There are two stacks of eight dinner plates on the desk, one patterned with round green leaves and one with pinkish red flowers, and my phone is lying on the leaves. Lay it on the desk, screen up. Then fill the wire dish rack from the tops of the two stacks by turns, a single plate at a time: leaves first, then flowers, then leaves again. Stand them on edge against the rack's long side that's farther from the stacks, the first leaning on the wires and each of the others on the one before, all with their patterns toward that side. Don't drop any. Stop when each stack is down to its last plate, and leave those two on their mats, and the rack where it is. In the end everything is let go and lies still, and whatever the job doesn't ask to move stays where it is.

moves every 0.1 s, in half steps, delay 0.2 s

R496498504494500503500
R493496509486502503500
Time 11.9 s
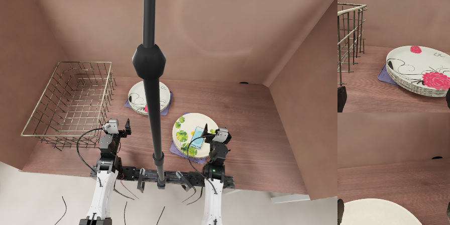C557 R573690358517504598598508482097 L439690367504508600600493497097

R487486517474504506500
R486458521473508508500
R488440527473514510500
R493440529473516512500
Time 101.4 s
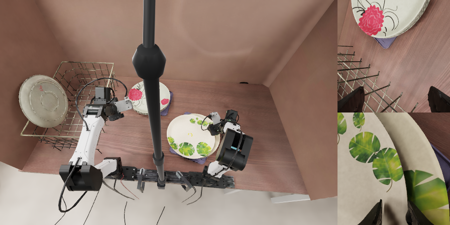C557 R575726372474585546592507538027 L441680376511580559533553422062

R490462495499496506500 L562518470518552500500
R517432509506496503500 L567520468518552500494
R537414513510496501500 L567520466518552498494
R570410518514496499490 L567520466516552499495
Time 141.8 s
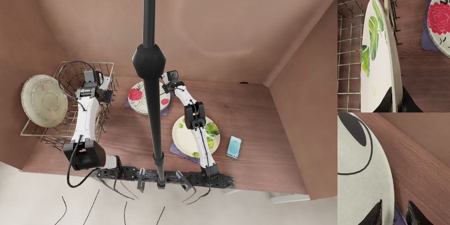C557 R505720456474570567583481552020 L419671393485579560597525493006

L492508497496498500495
L492508497
L488504497
L484498495
L478488496496498498495
L472478499498498496495
L462474501
L456472504500498496495
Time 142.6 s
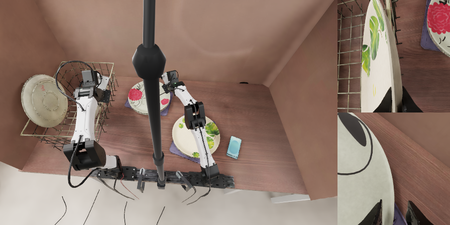C557 R505720456474570567583481552020 L417670393486579559597523492006

L442476503
L428480502
L418486501501500508495
L410490502499500512495
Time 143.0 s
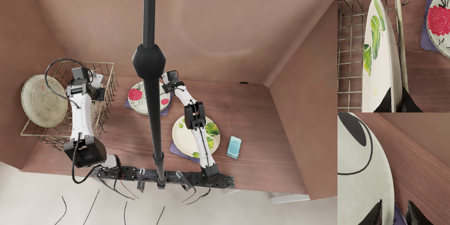C557 R505720456474570567583481552020 L412667392492580559599515492006

L422496503497500516495
L424500503496500520495
L424500501496498520495
L424498501498498520495
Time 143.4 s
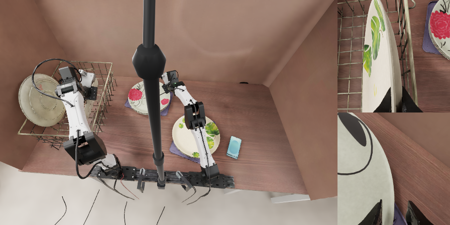C557 R505720456474570567583481552020 L405665392497579561599510491006

L434500500496496520495
L436500500496496520495
L438498500496494520495
L436498500496494520495
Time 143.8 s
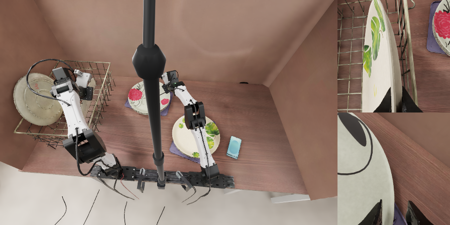C557 R505720456474570567583481552020 L401665392498578562599510490006

L436498500496494520495
L440498499496494520495
L440498499494494521495
L438498500494494521495
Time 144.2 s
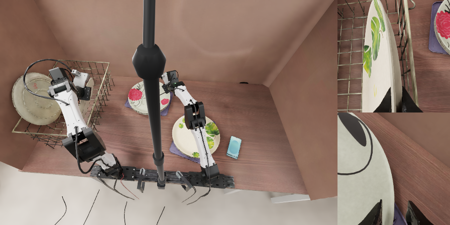C557 R505720456474570567583481552020 L399665392499578563599510489006

L440498499496492520495
L444498497496492520495
L446498499494492521495
L448500499494492521495
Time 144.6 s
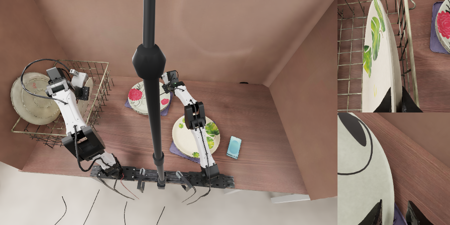C557 R505720456474570567583481552020 L397664392500578563599509489006

L448500499494492523495
L450500499496492522495
L451500496496492520495
L457498496496492520495
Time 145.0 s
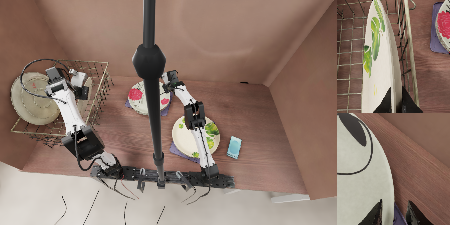C557 R505720456474570567583481552020 L396665393500578563599510489005

L463496493496492518495
L467496493495492516495
L471494493495490514495
L473492492497490514495
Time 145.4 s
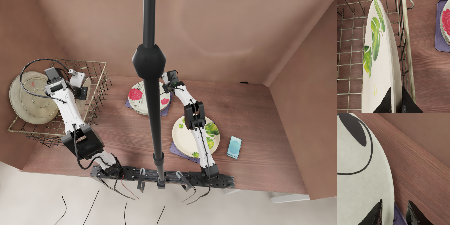C557 R505720456474570567583481552020 L394665393498578562599512488005

L475492492497492512495
L479492492497492512495
L479490494499492510495
L481490494499492510495
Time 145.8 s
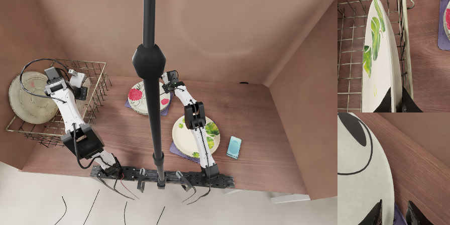C557 R505720456474570567583481552020 L393666393497579562598513488005

L483490493499494510495
L485490493499494510495
L485490493499494508495
L485490493499494508495
L485490493499494508495
L485492493499496510495
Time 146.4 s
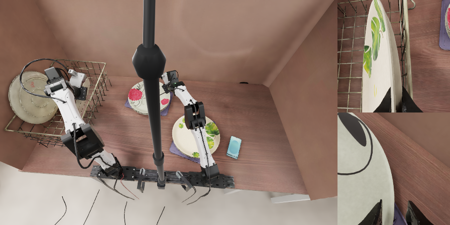C557 R505720456474570567583481552020 L393666393496579561598514489005

L487494493499498510495
L487496493497498510495
L487496493497498510495
L487496493497498510495
L487496493497498510495
L487496493497498510495
L487496493497498510495
L487496493497498508495
L487496493497496508495
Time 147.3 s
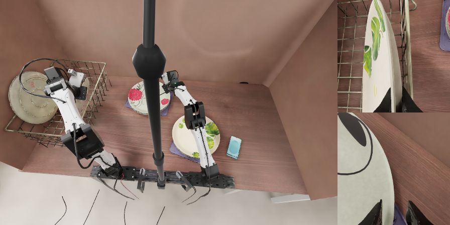C557 R505720456474570567583481552020 L392665393495579562599513490006

L488496495499496508495
L526516500499502486495
L566528516503512466495
L574526523507516461495
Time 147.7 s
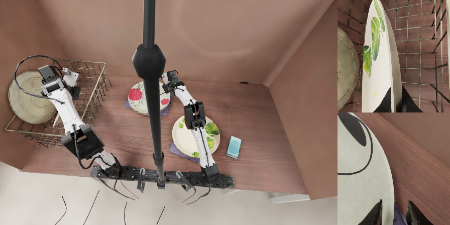C557 R505720456474570567583481552020 L380661390473578557594534497005

L569520526511514465495
L561518527511514467495
L550510522511512471495
L540498520512512479495
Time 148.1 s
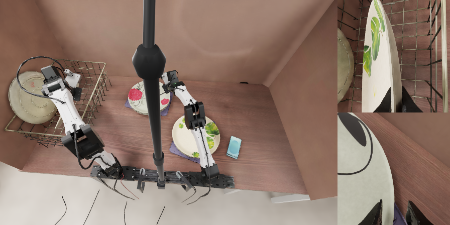C557 R505720456474570567583481552020 L384664389477580555595530496005

L534498517511512483495
L527498514509510487495
L519496510507508491495
L513494509505506493495
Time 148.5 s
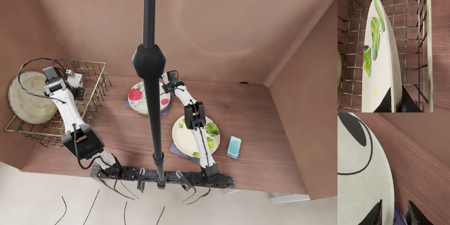C557 R505720456474570567583481552020 L387665391484580558597522495005

L509494505504504498495
L502496504
L500496502
L498496500
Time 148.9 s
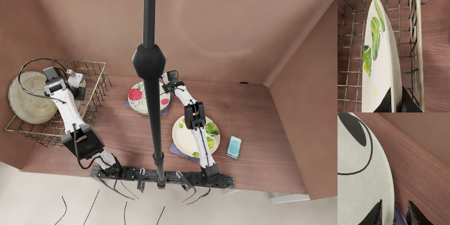C557 R505720456474570567583481552020 L389665392489579560598519493005

L498496500
L498496500
L504496502
L509494505
L519494508498498502495
L523492508498494502495
L525490508498490504495
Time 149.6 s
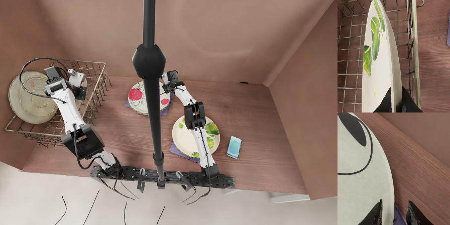C557 R505720456474570567583481552020 L391665393490579560598518491005

L525486506497488506495
L523486506497486506495
L521484506497484506495
L516484503499484506495
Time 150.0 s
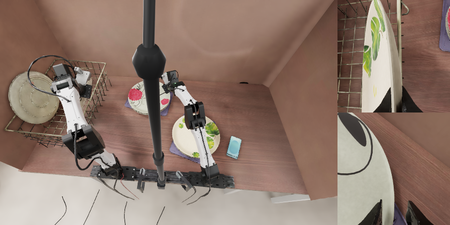C557 R505720456474570567583481552020 L398665396491580560598518491005

L514482501499484506495
L510480499501486506495
L516480499502488504495
L522482498502490500495
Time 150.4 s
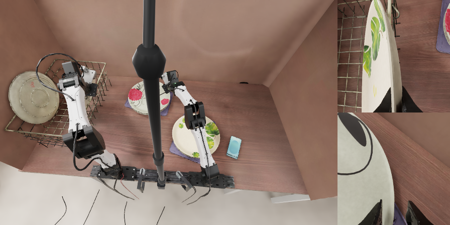C557 R505720456474570567583481552020 L402665397487581557598521493005

L526486500504492496495
L528490501503492494495
L532492501501492492495
L536496503501494490495
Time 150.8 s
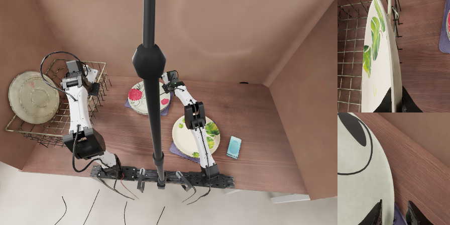C557 R505720456474570567583481552020 L404663397482580557597525495005

L538498503501494490495
L540498500501494488495
L540500500501494488495
L538502501501492488495
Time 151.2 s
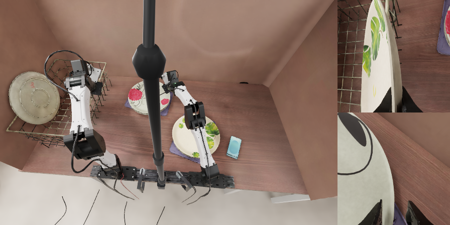C557 R505720456474570567583481552020 L408662398481579558596527495005

L538504499501492488495
L538506499499492488495
L538508499499492486495
L538510499499492486495
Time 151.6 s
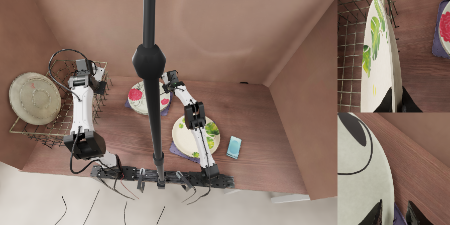C557 R505720456474570567583481552020 L412661399481579559596527495005

L540512498497492486495
L540512498497492486495
L540512498497494486495
L538514497497494484495
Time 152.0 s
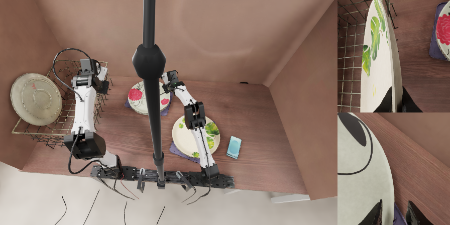C557 R505720456474570567583481552020 L416661399480578559596528496005

L538514497497496484495
L536514497497496484495
L534516497497496484495
L532516497496496482495
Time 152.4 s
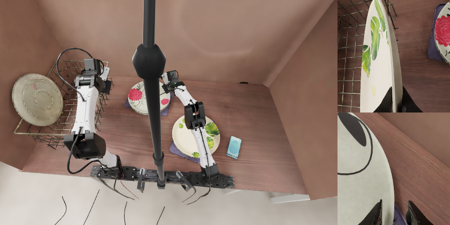C557 R505720456474570567583481552020 L418661400478578559596529497005

L528516495496498482495
L526516496496498482495
L526516496496498482495
L526516496496498482495
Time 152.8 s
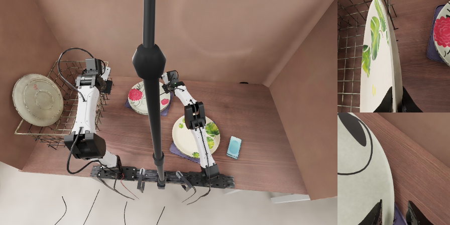C557 R505720456474570567583481552020 L419660400478578559596529497005

L526516496497498484495
L524516498495498484495
L520516498495500488495
L514514501497500490495
L512512503497504494495
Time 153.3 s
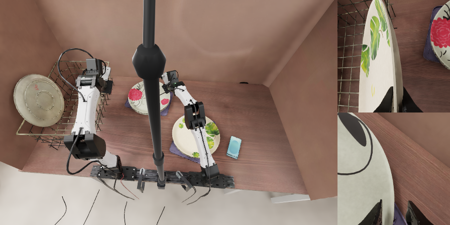C557 R505720456474570567583481552020 L420660399480578559597526499006

L508512503496504496495
L506512503496504498495
L506512503
L504510504
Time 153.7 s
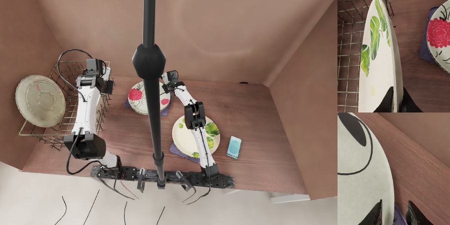C557 R505720456474570567583481552020 L421661399482579559597522500006

L504510504
L504510504
L504510504
L504510504
L504510504
L502508502
L502504502
hold
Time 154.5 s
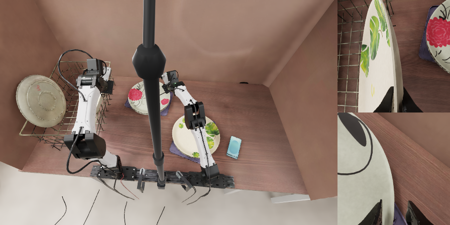C557 R505720456474570567583481552020 L421662399482579558598522500006

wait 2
L506500499
L510500501
L514500501
L514500501
L510500499
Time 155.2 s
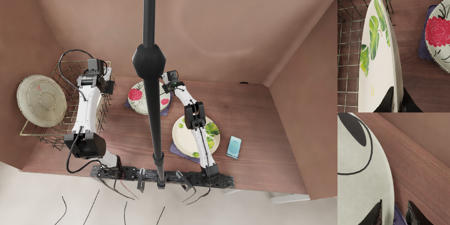C557 R505720456474570567583481552020 L422662399482580558598522499006

hold
L488496499
L478494498
L462492497
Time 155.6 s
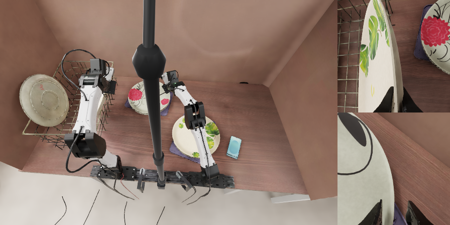C557 R505720456474570567583481552020 L425662400484580558598521497006

L444488497
L427486495
L413480490505498510495
L402472487509496513495
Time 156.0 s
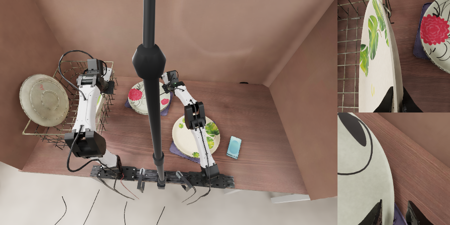C557 R505720456474570567583481552020 L422664400488582556598517496006

L390470484512494519495
L380474481512492521495
L369478476510486523495
L369484472508484525495
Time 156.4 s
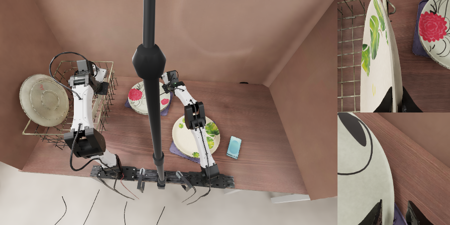C557 R505720456474570567583481552020 L416665399496582557599512490005

L373486471506484526495
L371494469503480528495
L369500468497478530495
L371506467493476535495
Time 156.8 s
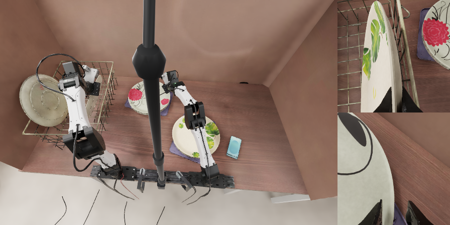C557 R505720456474570567583481552020 L409663399503578563599508486005

L369510470491474537495
L375512471490472541495
L379514473488470541495
L381514473486468541495
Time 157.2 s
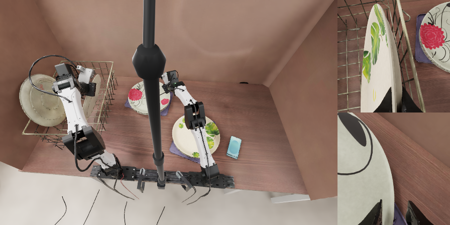C557 R505720456474570567583481552020 L406662398508575566599504484005

L381514473486468541495
L381514473486468541495
L381514473486468541495
L381514473486468541495
L381514473486468541495
L381514473486468541495
L379514473486468541495
L381514473486468541495
L381514473486468541495
L381514473486466541495
L500500500500500500495
hold
L488500497
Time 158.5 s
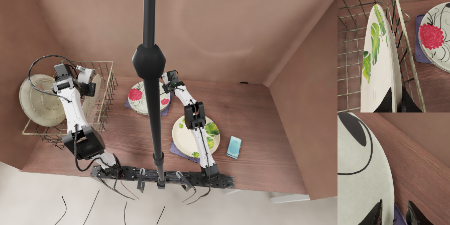C557 R505720456474570567583481552020 L406662398509575566598504483005

L473498494501490506495
L467496493499486508495
L463498491499484510495
L461496491499484512495
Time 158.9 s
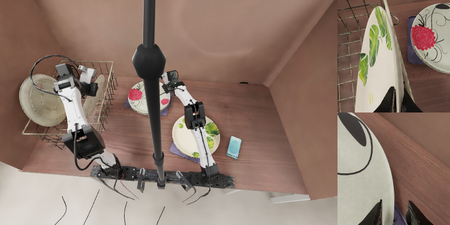C557 R505720456474570567583481552020 L410663399515574566597501477005

L461498491497484510495
L463492491497484510495
L465486491499486510495
L467476493499486510495
L467464493499486510495
L465452495499486512495
L466440499503488514495
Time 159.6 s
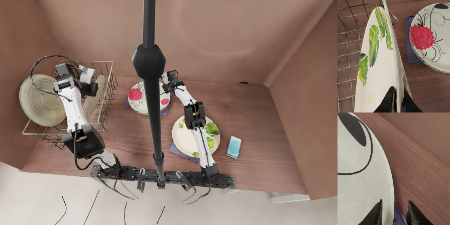C557 R505720456474570567583481552020 L410662398516575565597499478005

L464428501508490517495
L466420501510492519495
L462422499510490521495
L458428498510486523495
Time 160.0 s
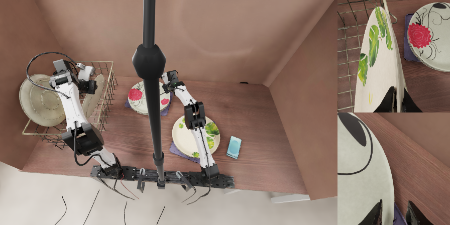C557 R505720456474570567583481552020 L410658398516577562598496479005

L447452493508482527495
L439474487507476530495
L432488482507474532495
L433496474505472532495
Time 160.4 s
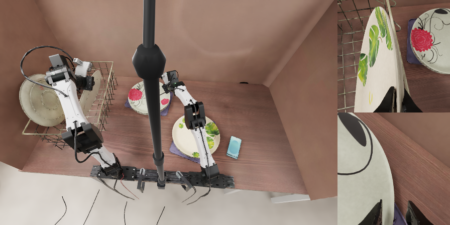C557 R505720456474570567583481552020 L408653399512576564598499482005

L447482469505478528495
L453468470509478529495
L453464472511480529495
L453466470509480529495
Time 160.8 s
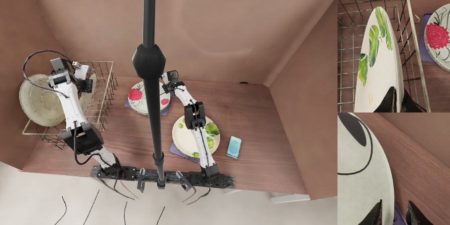C557 R505720456474570567583481552020 L403658399503578563599504489005

L459466474508482525495
L458464476508484525495
L458464476508482525495
L457464474508482525495
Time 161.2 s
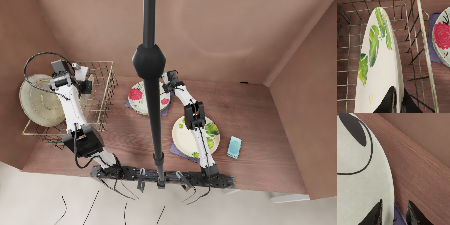C557 R505720456474570567583481552020 L401660398498577563599508493005

L457462474508482527495
L457462474508484525495
L460458478508486525495
L464456477508486523495
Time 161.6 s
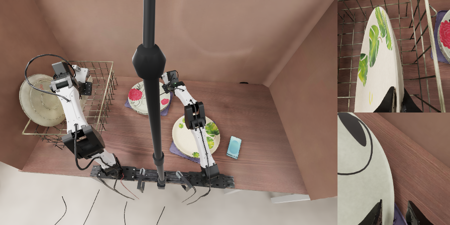C557 R505720456474570567583481552020 L399662397494577563599510496005

L468454479508488523495
L468454479510488521495
L470452481510488521495
L470452481510490521495
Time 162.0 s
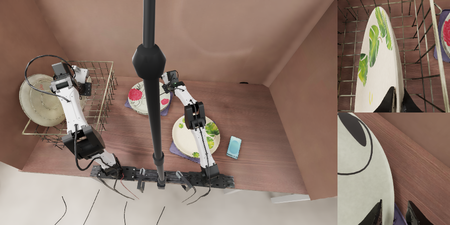C557 R505720456474570567583481552020 L398662397492577563599512498005

L474460482508490519495
L479474488503492514495
L486488495501496510495
L490496501
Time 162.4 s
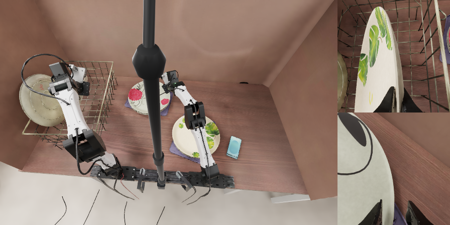C557 R505720456474570567583481552020 L396657394486574566598517502005

L494496503
L498496504
L500496504
L500496504
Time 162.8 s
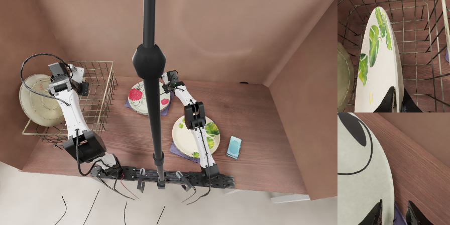C557 R505720456474570567583481552020 L394657394482574565598520504005

L500498504
L500498504
hold
hold
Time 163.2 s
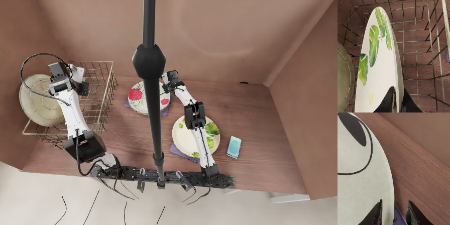C557 R505720456474570567583481552020 L394656394482573566598521503005

hold
L490506503500502496495
L480512504499504494495
L472520506499506492495
L475530510497508490495
L479532514499510490495
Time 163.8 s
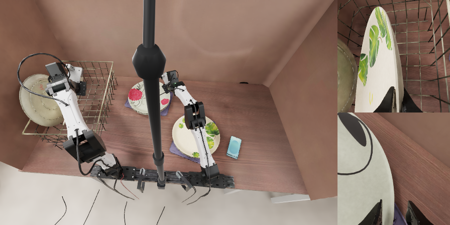C557 R505720456474570567583481552020 L391656393481573566598521504005

L481528514501512490495
L483526512501512490495
L485528511499512488495
L493522513501512490495
